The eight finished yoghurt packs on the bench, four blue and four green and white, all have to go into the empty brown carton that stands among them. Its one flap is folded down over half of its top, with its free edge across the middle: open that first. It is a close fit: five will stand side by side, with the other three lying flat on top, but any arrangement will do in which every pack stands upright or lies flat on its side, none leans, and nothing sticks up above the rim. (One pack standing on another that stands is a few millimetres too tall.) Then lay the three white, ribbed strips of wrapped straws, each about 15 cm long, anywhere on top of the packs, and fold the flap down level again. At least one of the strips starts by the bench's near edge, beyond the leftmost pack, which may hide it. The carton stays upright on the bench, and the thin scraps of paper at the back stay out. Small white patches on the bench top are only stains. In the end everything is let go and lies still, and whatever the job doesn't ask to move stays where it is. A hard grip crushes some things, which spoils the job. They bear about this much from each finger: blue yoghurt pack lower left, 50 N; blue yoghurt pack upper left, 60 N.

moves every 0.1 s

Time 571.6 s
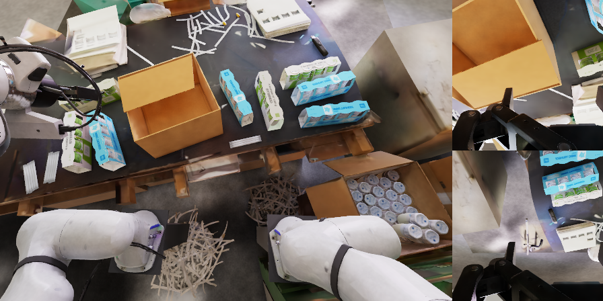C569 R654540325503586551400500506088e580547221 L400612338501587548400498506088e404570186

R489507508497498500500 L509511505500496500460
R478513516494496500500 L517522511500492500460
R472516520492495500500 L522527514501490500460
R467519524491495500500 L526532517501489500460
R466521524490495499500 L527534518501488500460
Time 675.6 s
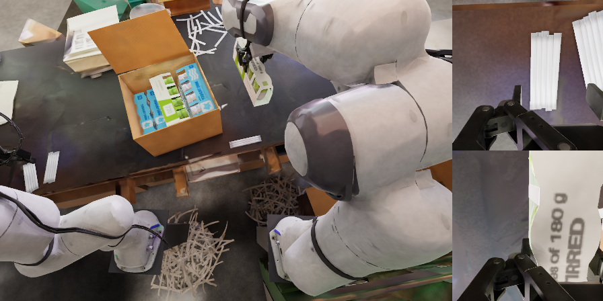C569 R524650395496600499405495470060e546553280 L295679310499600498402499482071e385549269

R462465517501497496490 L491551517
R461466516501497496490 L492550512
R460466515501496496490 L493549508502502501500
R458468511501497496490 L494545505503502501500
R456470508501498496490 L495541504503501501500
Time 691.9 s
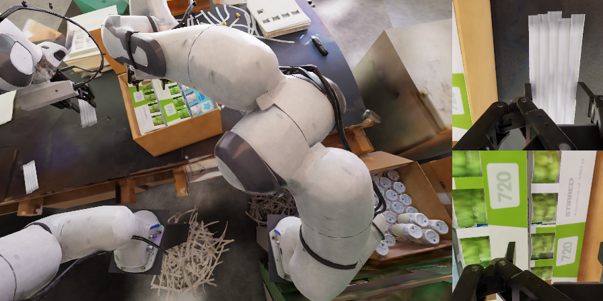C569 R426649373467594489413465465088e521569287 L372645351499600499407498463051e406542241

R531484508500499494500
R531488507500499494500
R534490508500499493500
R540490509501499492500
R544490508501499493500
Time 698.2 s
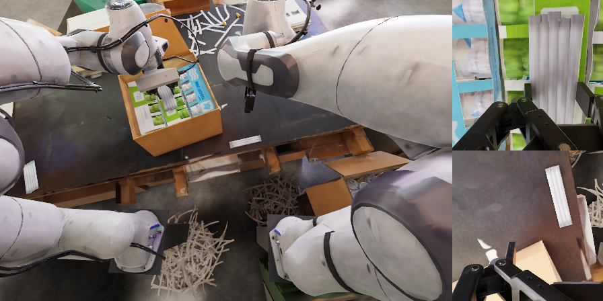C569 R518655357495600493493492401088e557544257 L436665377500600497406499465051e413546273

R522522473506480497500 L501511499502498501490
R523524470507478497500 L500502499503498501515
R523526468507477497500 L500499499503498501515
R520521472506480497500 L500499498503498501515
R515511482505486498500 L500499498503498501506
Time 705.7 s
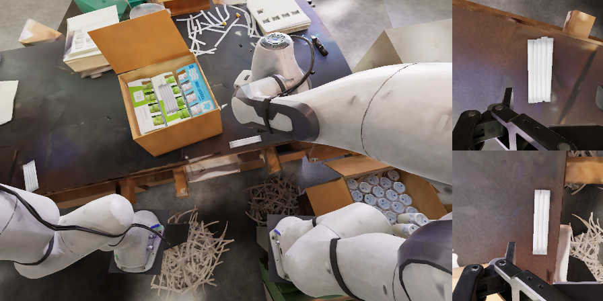C569 R526666345500600499523499403088e563542247 L276665295498600499411498454088e382549267

L494501501
L497501501
hold
hold
L502499501
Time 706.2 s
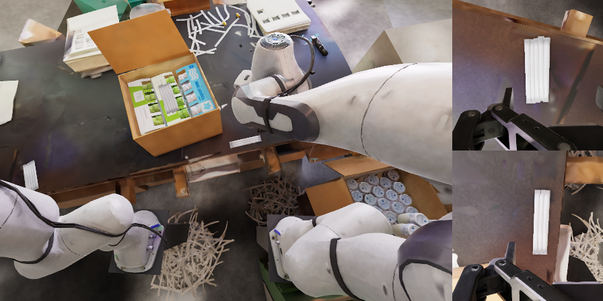C569 R526666345500600499523499403088e563542247 L275666295499600498411498455088e380550269

L502499501
L502499501
L502499501
L502498501
L502498500
L502498500
L502498500
R495514498500500500463 L499512506501499500483
R489528497500500500463 L497526511501499500483
R485536496500500500463 L494534513500499500484
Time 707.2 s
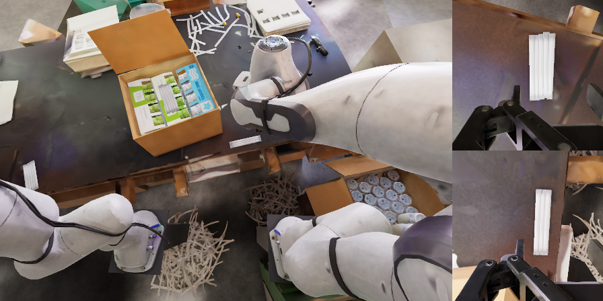C569 R525669345500600499523499403063e561543249 L276667298500600501411500455072e380551270

R483545493500501500480 L490546512
R481549492 L487553511
R480550491 L485555511497499502500
R483551492 L485556508497500502500
R486551493499502502500 L486555505497500502500
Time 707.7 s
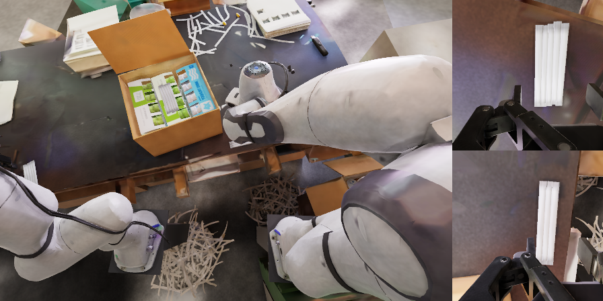C569 R520684344502600500524499403051e554544259 L275682303500600501411501454071e374556278

R490551494499502503500 L487555503
R493551495499502503500 L488555500
R495550495 L489555499
R497544496 L490549497
R499532497 L491538497
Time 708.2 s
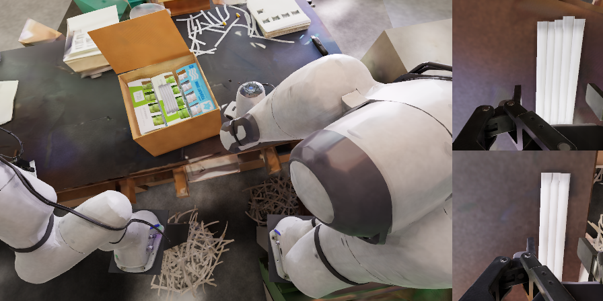C569 R517704342501600499522499402051e544550272 L274702304500600500412500453071e366565285

R500520499 L491527497
R500511501 L492518498
R499506502 L493514498
R500506502 L493513498
R500507502 L494515497
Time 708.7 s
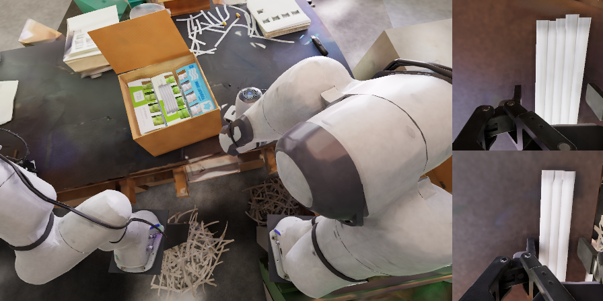C569 R517708342501600499522498402051e542552276 L273706304500600500412500453071e363568287

R501507502 L494514497
R501506502 L494513497
R502505501 L494510497
R502504501 L494507497
R502504501500500501468 L495505498499500501467
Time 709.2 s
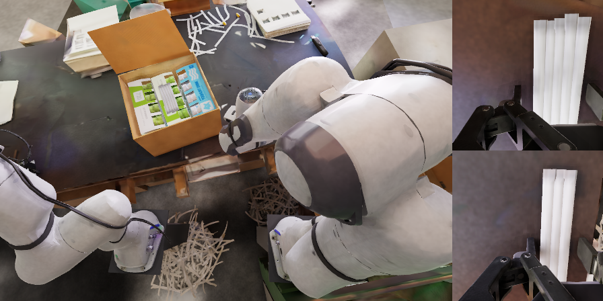C569 R517708342501600499522499402051e541553276 L272708304500600500411499454071e363569288

R502504501500500501468 L497503498499500501467
R502504501500500501469 L498501498500500501469
R500500500500500500485 L500500500500500500484
R500500500500500500487 L500500500500500500487
R500500500500500500487 L500500500500500500487
R500500500500500500487 L500500500500500500487
hold
R501501500 L501501499
R502503500 L501503498499501499490
R503503500 L501503498
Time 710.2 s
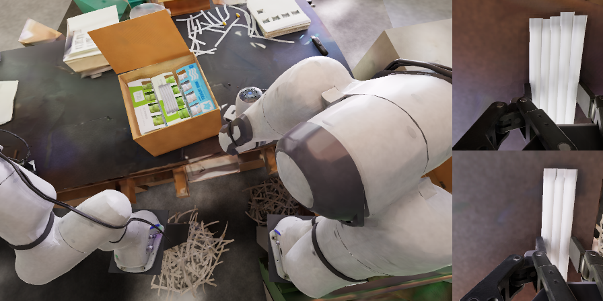C569 R516708342500600499522499403031e542552276 L271708304499600500411499453052e362570288

R503504500 L501504498
R504491500 L501490498
R505478500 L501477498
R504454502 L504454499
R504431503 L508432498
R502419508500502500490 L522419503
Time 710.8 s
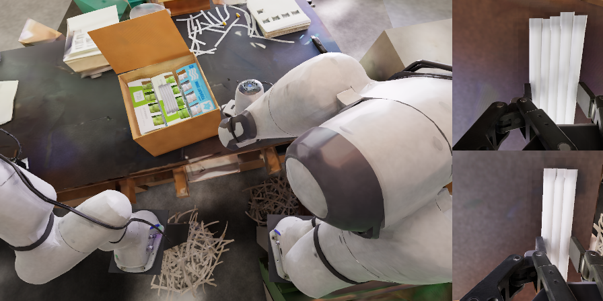C569 R516700345501600498523498403031e545550272 L269699305498600500411498455052e365566286

R500415511501503501490 L535415507
R502438506501503501490 L536439505
R503458505501507500490 L543458506
R503473505500512499490 L547472505498499499490
R503478508499515498490 L550476506
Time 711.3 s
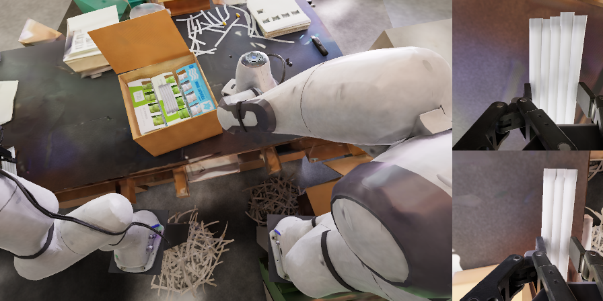C569 R514680349498600499515500401031e552545261 L278679310499600500410499456052e377555277

R503482508499513498490 L543479505
R502480512499514498490 L545479507499500499490
R501479515500515498490 L547480506
R501478518500517498490 L551480507
R500478522499518498490 L554479510
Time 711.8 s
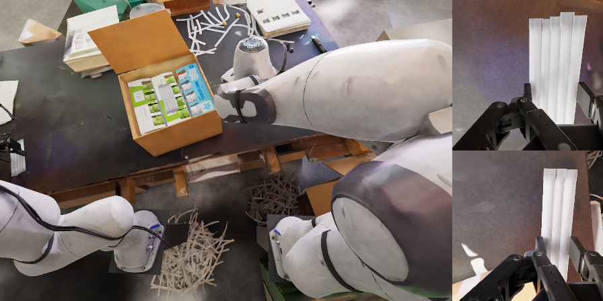C569 R513675354498600500498500400031e553545261 L289674315499600499410499457052e384550272

R500480524499519498490 L556479511499500500490
R499482527499519498490 L556479511
R498484528499519498490 L556479512
R497485529499520498490 L556479512
R496485529498520498490 L555480511500500500490
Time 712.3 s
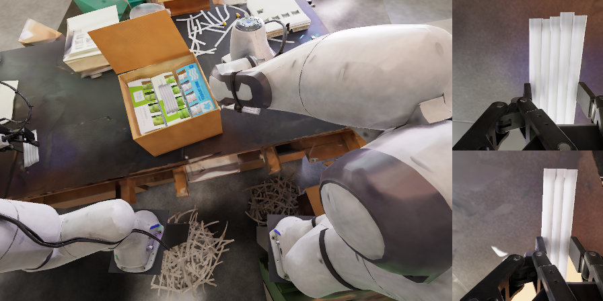C569 R511667364498600500472500404031e550546265 L307668324499600499409498458052e391545262

R496484529498520498490 L554480511
R496483530498520499490 L553480511
R495483530499520499490 L552480510500500500490
R494483529499520500490 L552480510
R494483528498520500490 L551480510500500501490
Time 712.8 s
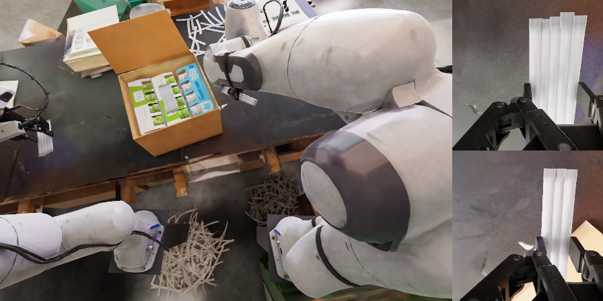C569 R509662375500600501450501413031e547549270 L324662332500600499409500460052e397543253

R493482528498520500490 L550481509
R492482529498520501490 L550481509499500501490
R491482529498520501490 L549481508
R491482529498520501490 L548481508499500502490
R491483528498521501490 L547481508
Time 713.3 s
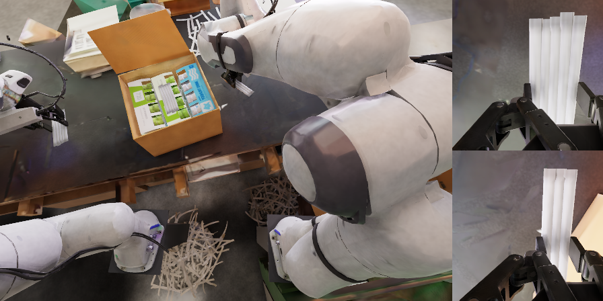C569 R507657384500600501433501426031e544552276 L339657339501600499408501461052e400543248

R490483527499521501490 L547481508499500502490
R489483527499520501490 L546481507
R487483524499520502490 L546482507499500502490
R486484521498520502490 L546483508
R485484519498520501490 L545483508
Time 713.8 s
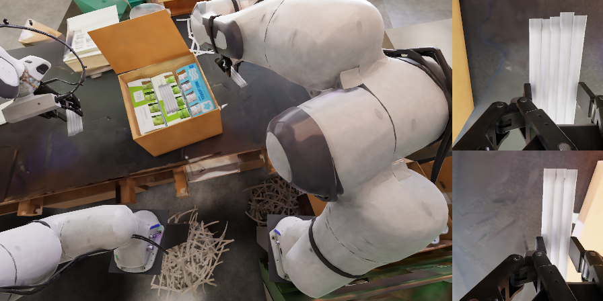C569 R503652394500600501416500446031e540556282 L358652347500600499407500463052e403542245

R477484515499518501490 L546484509500499502490
R468484513499515501490 L546485509
R461483510499513501490 L546485510500499501490
R463486505499509501490 L545487509
R469489502499506500490 L540488508
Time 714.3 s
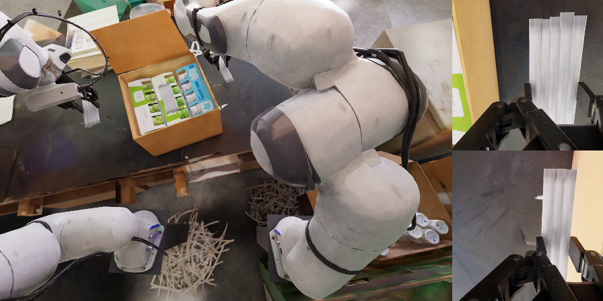C569 R492648397500600501408500460031e535560286 L374648353499600499406499465052e405542244

R477492499499504500490 L534490506
R483493497499503501490 L528491504
R487493497 L523493502499497500490
R490493497 L518494500499497500490
R493492497 L515495500499497500490
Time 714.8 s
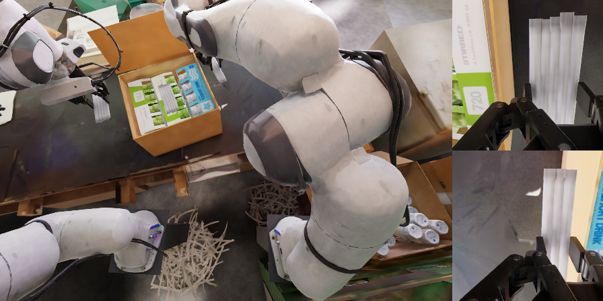C569 R487648397500600501408501461031e533562287 L383647356499600500406499466052e406542244

R495493498 L513495500499497500490
R496493498 L513496500499497500490
R496493498 L513496500499497500490
R496494498 L513496500499497500490
R497494499 L512497500499497500490
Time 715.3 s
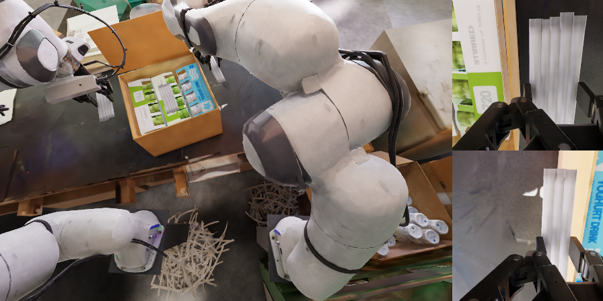C569 R486647397499600500408499462031e533562287 L386646357499600500406499466052e406542244

R499496500 L509497500499497500490
L506497499499497500490
L504498498498497500490
L504498498498497501490
L503498498498497501490
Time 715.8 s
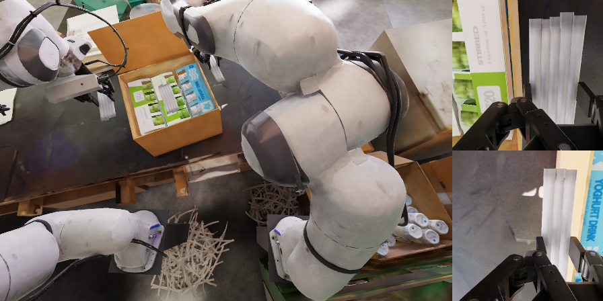C569 R485646397499600500407499463031e532562286 L388646358499600500406499466052e406542244

L503498498499497501490
L502498499
hold
hold
L498500499
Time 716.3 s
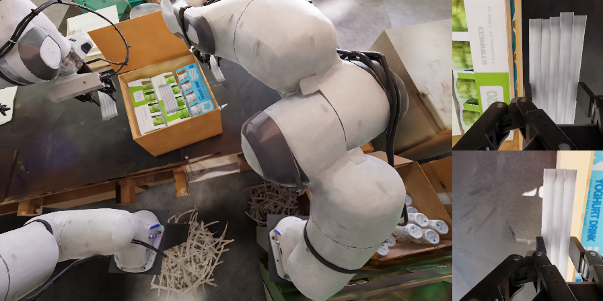C569 R485646397499600500407499463031e532562287 L389646358500600499407499463052e406542244

L497500499
L497500499
L497500499
L498500499
hold
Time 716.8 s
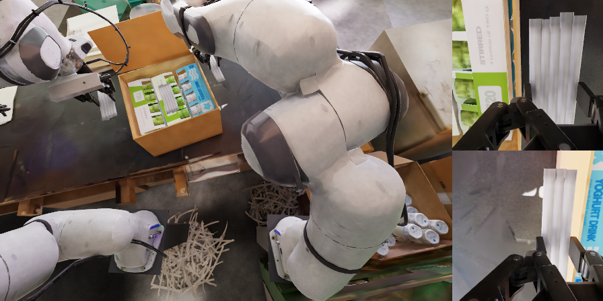C569 R485646397499600500407499463031e532562286 L388646357499600499407498463052e406542244

hold
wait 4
R486500494 L515500505
R473500488 L528500510
R465501485 L535500513
R459504483 L541503517
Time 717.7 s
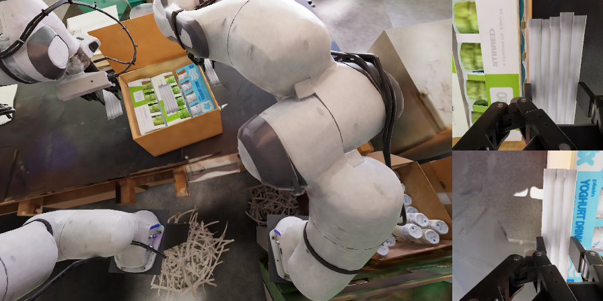C569 R479646393499600500407499463031e530562285 L395645359498600499407498464052e406542245

R457507483 L543507520
R457510485 L544511523
R463522489 L539523523
R469533493 L534535522499499497490
R474539496 L529542520499499497490
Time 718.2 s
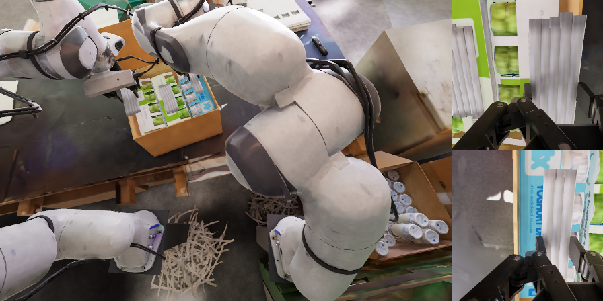C569 R465651387499600499407499462031e526564285 L408650363496600499407496464052e408542251

R483546499 L521548516499499497490
R490549500 L515551512500499497490
R495546500 L510548508500498497490
R498532499 L507535504500498497490
R499518498 L507522502500498497490
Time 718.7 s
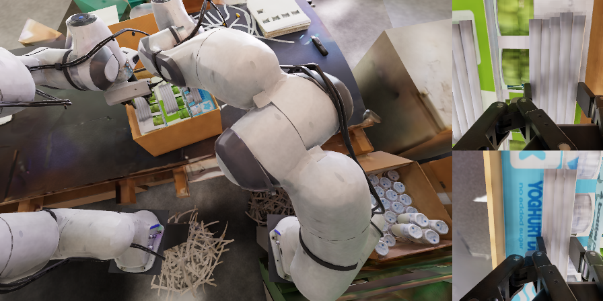C569 R462666387500600500407500463031e521569287 L411665366496600498407496464052e409543261

R498507497 L506510502501499497490
R498502497 L506505502501499497490
R498502497500500501514 L506504502501499497515
R498502497500500501514 L506504502501499497515
R498502497500500501514 L506504502501499497515
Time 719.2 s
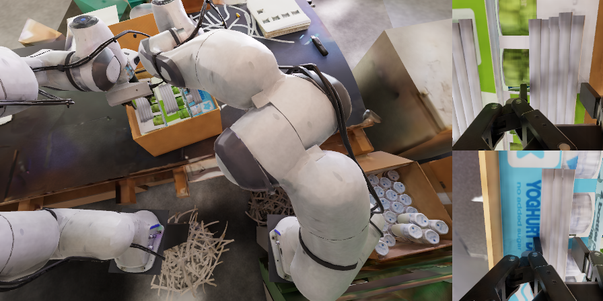C569 R461667387500600500407500463042e521569288 L412666367497600498407496464063e409543262

R500502497500500501507 L505504501501499497506
R502489498 L502492500
R502477498 L500480500
R506454499 L497456503
R510435500 L497434503
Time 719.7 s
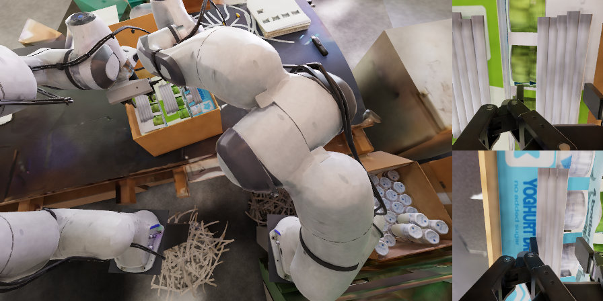C569 R461662387498600500407499463045e523568287 L413662368499600499407499462066e409543261

R519437502499500499540 L495428509501501500460
R526448505499500498540 L494431514503501501460
R532463508499499497540 L492442518504502502460
R527479508499498497529 L493462513503502502460
R529486510500497496516 L491467517503502503465
